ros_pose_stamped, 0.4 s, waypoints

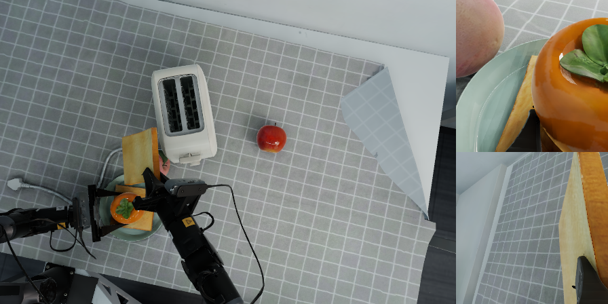R 337 66 221, 62 68 -40, 19 -62 -76, 11. L 227 163 36, 31 -86 -41, -94 -34 1, 71. Camera 348 -94 922, 10 2 -99, 21 -98 1
right_pose: {position: {x: 0.3368, y: 0.0662, z: 0.2213}, orientation: {x: -0.834, y: 0.060, z: -0.339, w: 0.432}}
right_gripper: {position: 0.0115}
left_pose: {position: {x: 0.2271, y: 0.1630, z: 0.0365}, orientation: {x: 0.689, y: -0.479, z: 0.444, w: 0.314}}
left_gripper: {position: 0.0709}

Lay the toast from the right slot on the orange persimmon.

right_pose: {position: {x: 0.2348, y: 0.0796, z: 0.1343}, orientation: {x: -0.755, y: 0.206, z: -0.239, w: 0.575}}
right_gripper: {position: 0.0092}
left_pose: {position: {x: 0.2272, y: 0.1631, z: 0.0367}, orientation: {x: 0.688, y: -0.479, z: 0.445, w: 0.314}}
left_gripper: {position: 0.0652}
